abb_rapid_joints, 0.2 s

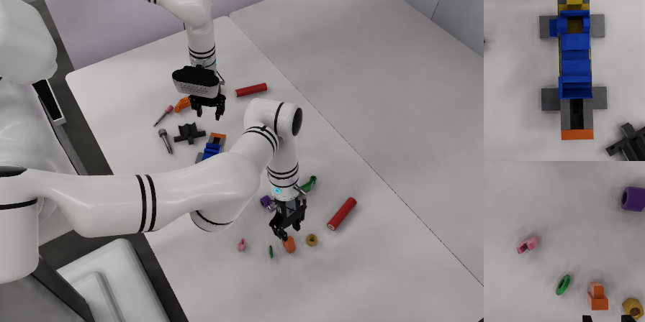R joints 66 97 -131 -44 -120 -81 -244, 413 -240 82, 4 -21 -98, 98 18 0, 33. L joints -78 -94 143 42 92 76 -83, 408 126 120, 0 -1 -100, -71 71 0, 43. Camera 115 -540 935, 29 50 -82, 86 -51 0
T_ROB_R: MoveAbsJ [66.1,96.9,-130.7,-44.4,-120.0,-80.9,-244.4], vmax, fine, tool0;
T_ROB_R: g_MoveTo 32.5;
T_ROB_L: MoveAbsJ [-77.9,-94.4,142.7,42.2,91.9,75.7,-83.3], vmax, fine, tool0;
T_ROB_L: g_MoveTo 42.6;

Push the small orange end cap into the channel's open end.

T_ROB_R: MoveAbsJ [65.7,99.5,-131.2,-40.5,-120.8,-78.0,-245.6], vmax, fine, tool0;
T_ROB_R: g_MoveTo 33.2;
T_ROB_L: g_MoveTo 41.7;
